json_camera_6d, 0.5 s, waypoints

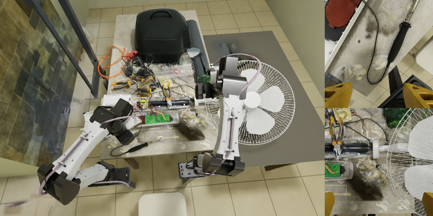R 213 -71 764, -1 -2 100, 100 -8 1, 94. L -176 125 836, 8 37 93, 66 68 -33, 55. Camera 967, -2 -46 -89
{"right": {"position": [0.213, -0.071, 0.764], "rotation": [-0.075, -0.997, -0.016, 0.997, -0.075, 0.006], "gripper": 0.094}, "left": {"position": [-0.176, 0.125, 0.836], "rotation": [0.750, -0.634, 0.188, 0.657, 0.680, -0.327], "gripper": 0.055}}

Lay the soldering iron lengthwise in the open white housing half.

{"right": {"position": [0.213, -0.071, 0.764], "rotation": [-0.075, -0.997, -0.016, 0.997, -0.075, 0.006], "gripper": 0.094}, "left": {"position": [-0.139, 0.182, 0.901], "rotation": [0.921, -0.347, 0.177, 0.389, 0.807, -0.445], "gripper": 0.052}}
